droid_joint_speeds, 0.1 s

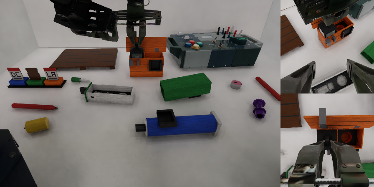R joints 40 40 -20 -14 59 47, 454 43 121, 27 -1 -96, -2 -100 0, 8. L joints -26 -10 57 21 -8 -19, 325 119 188, 66 -38 -65, -50 -87 0, 49. Camera -111 29 324, 80 1 -60, 0 -100 -1

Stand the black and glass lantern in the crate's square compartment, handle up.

[0.00, 0.04, 0.02, -0.01, -0.06, 0.02, 1.00, 0.00, 0.00, 0.00, 0.00, 0.00, 0.00, 0.26]
